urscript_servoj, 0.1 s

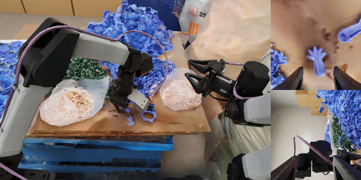R joints -4 78 17 60 -52 90, 323 -198 207, 67 75 -1, -2 0 -100, 48. L joints -45 129 97 -61 -5 67, 304 28 21, 2 10 -99, -93 36 1, 41. Camera -184 -30 588, 72 1 -70, 5 -100 3
servoj([-0.0669, 1.3665, 0.3027, 1.0430, -0.9082, 1.5730]) # right
rq_move(118) # right
servoj([-0.7804, 2.2533, 1.6958, -1.0645, -0.0866, 1.1612]) # left
rq_move(140) # left

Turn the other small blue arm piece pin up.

servoj([-0.7829, 2.2533, 1.6778, -1.0473, -0.0853, 1.1610]) # left
rq_move(137) # left
